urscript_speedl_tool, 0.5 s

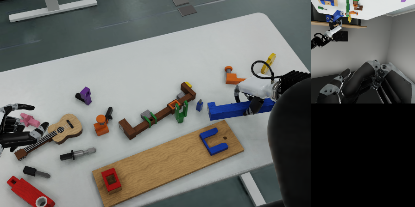R 245 786 539, -47 86 -19, -35 2 94, 26, tips -46 123 179, -52 172 196, -52 124 145, -72 130 134, -91 136 124. L -251 595 389, 74 6 67, -67 5 74, 51, tips 50 102 185, 54 187 196, 55 125 144, 76 130 135, 96 133 126. Camera 858, 0 82 58, 100 0 0

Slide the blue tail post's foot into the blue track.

speedl(in_tool([0.044, -0.018, -0.002, 0.10, -0.03, -0.11]), a=5) # right
rq_move(255) # right
set_thumb([0.000, 0.000, 0.000]) # right
set_index([0.000, 0.000, 0.000]) # right
set_middle([0.000, 0.000, 0.000]) # right
set_ring([0.000, 0.000, 0.000]) # right
set_little([0.000, 0.000, 0.000]) # right
speedl(in_tool([0.015, -0.018, 0.016, 0.02, -0.04, -0.16]), a=5) # left
rq_move(122) # left
set_thumb([0.000, 0.000, 0.000]) # left
set_index([0.000, 0.000, 0.000]) # left
set_middle([0.000, 0.000, 0.000]) # left
set_ring([0.000, 0.000, 0.000]) # left
set_little([0.000, 0.000, 0.000]) # left
